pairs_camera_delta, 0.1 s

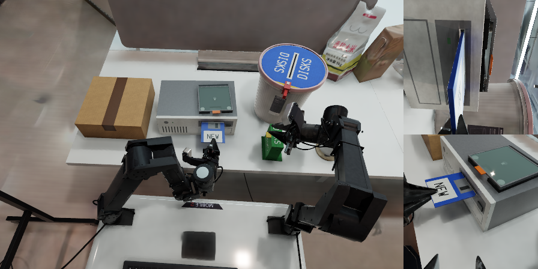R 235 -20 785, -81 -14 57, 48 -74 48, 24. L 43 26 891, 16 -81 56, 1 -57 -82, 3. Camera 864, 1 -54 -84

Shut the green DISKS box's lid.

R: position x=+0 y=+0 z=+0 rotation rx=+0.0 ry=-0.1 rz=+0.0 | L: position x=-1 y=-5 z=+4 rotation rx=+0.4 ry=-0.1 rz=-0.9 grip=-3
